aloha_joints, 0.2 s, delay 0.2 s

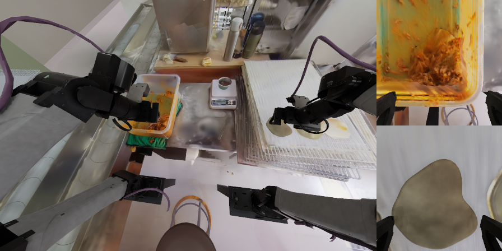R joints -20 91 68 -56 -3 -12, 302 -355 90, 19 -2 -98, -14 -99 -1, 88. L joints -12 68 64 -63 -5 -10, 262 211 172, 40 0 -91, -1 -100 0, 89. Camera 59 0 516, 43 11 -90, 10 -99 -7
[-0.202, 1.184, 1.115, -1.097, -0.079, -0.179, 1.00, -0.358, 1.593, 1.186, -0.980, -0.044, -0.209, 0.99]

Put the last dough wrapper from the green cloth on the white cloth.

[-0.202, 1.184, 1.115, -1.097, -0.079, -0.179, 1.00, -0.500, 1.528, 1.374, -1.119, -0.144, -0.419, 1.00]
